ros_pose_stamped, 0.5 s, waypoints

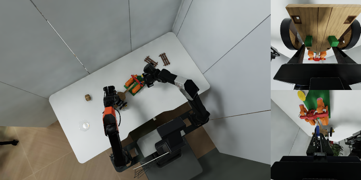R 413 -54 157, 24 53 -82, -97 6 -25, 9. L 402 139 69, 11 -34 -93, 95 31 0, 80. Camera 119 148 1462, 20 -10 -98, -46 -89 0
right_pose: {position: {x: 0.4127, y: -0.0537, z: 0.1568}, orientation: {x: -0.678, y: 0.670, z: 0.104, w: 0.284}}
right_gripper: {position: 0.0088}
left_pose: {position: {x: 0.4025, y: 0.1389, z: 0.0689}, orientation: {x: 0.580, y: 0.795, z: -0.105, w: 0.147}}
left_gripper: {position: 0.0800}

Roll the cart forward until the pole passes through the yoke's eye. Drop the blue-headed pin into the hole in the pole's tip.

right_pose: {position: {x: 0.4546, y: -0.0649, z: 0.1581}, orientation: {x: -0.552, y: 0.762, z: 0.201, w: 0.272}}
right_gripper: {position: 0.0000}
left_pose: {position: {x: 0.4022, y: 0.1399, z: 0.0688}, orientation: {x: 0.579, y: 0.795, z: -0.105, w: 0.147}}
left_gripper: {position: 0.0390}
